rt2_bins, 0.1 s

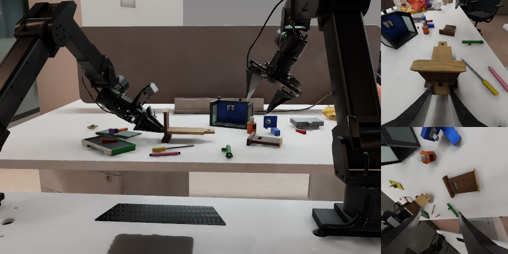R 448 -199 116, 12 44 -89, -66 -63 -40, 73. L 469 78 35, 2 -86 -50, -100 -2 0, 30. Camera -474 -85 264, 97 8 -23, 8 -100 0

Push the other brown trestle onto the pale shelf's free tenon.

0 127 121 126 126 143 94 38 128 128 128 128 128 128 255
